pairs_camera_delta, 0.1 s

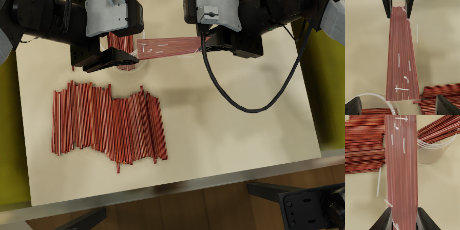R 56 -125 594, -63 19 75, -8 -98 18, 23. L -70 -121 569, 70 6 71, 8 98 -17, 64. Camera 729, 0 -16 -99

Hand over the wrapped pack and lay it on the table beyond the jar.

R: grip=-5 | L: position x=+5 y=+1 z=+5 rotation rx=-0.2 ry=-0.1 rz=+0.0 grip=+1
